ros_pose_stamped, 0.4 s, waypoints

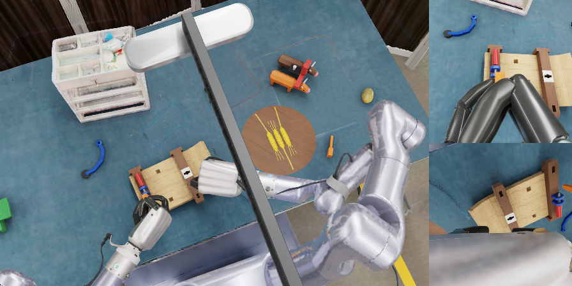R 286 -35 150, 24 19 -95, 25 94 25, 33, tips -14 96 115, -32 119 142, -31 74 86, -43 74 67, -58 71 57. L 292 123 143, 74 -3 -68, 9 -99 14, 11, tips 17 98 110, 43 105 137, 34 77 77, 47 83 63, 62 81 51. Camera -24 59 1262, 33 -12 -94, -35 -94 0
right_pose: {position: {x: 0.2861, y: -0.0346, z: 0.1501}, orientation: {x: 0.139, y: 0.978, z: 0.111, w: 0.109}}
right_gripper: {position: 0.0328}
right_thumb: {thumb_x: -0.0141, thumb_y: 0.0959, thumb_z: 0.1154}
right_index: {index_x: -0.0318, index_y: 0.1189, index_z: 0.1421}
right_middle: {middle_x: -0.0312, middle_y: 0.0741, middle_z: 0.0862}
right_ring: {ring_x: -0.0426, ring_y: 0.0742, ring_z: 0.0671}
right_little: {little_x: -0.0584, little_y: 0.0712, little_z: 0.0571}
left_pose: {position: {x: 0.2925, y: 0.1225, z: 0.1433}, orientation: {x: 0.913, y: 0.067, z: 0.400, w: 0.045}}
left_gripper: {position: 0.0105}
left_thumb: {thumb_x: 0.0172, thumb_y: 0.0985, thumb_z: 0.1100}
left_index: {index_x: 0.0427, index_y: 0.1054, index_z: 0.1371}
left_middle: {middle_x: 0.0337, middle_y: 0.0769, middle_z: 0.0770}
left_ring: {ring_x: 0.0467, ring_y: 0.0835, ring_z: 0.0626}
left_little: {little_x: 0.0616, little_y: 0.0807, little_z: 0.0513}

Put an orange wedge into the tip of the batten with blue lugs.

right_pose: {position: {x: 0.2863, y: -0.0346, z: 0.1502}, orientation: {x: 0.139, y: 0.978, z: 0.110, w: 0.110}}
right_gripper: {position: 0.0318}
right_thumb: {thumb_x: -0.0144, thumb_y: 0.0955, thumb_z: 0.1162}
right_index: {index_x: -0.0318, index_y: 0.1192, index_z: 0.1422}
right_middle: {middle_x: -0.0312, middle_y: 0.0741, middle_z: 0.0860}
left_pose: {position: {x: 0.2723, y: 0.1223, z: 0.1372}, orientation: {x: 0.898, y: 0.024, z: 0.439, w: 0.012}}
left_gripper: {position: 0.0000}
left_thumb: {thumb_x: 0.0173, thumb_y: 0.0984, thumb_z: 0.1103}
left_index: {index_x: 0.0428, index_y: 0.1054, index_z: 0.1371}
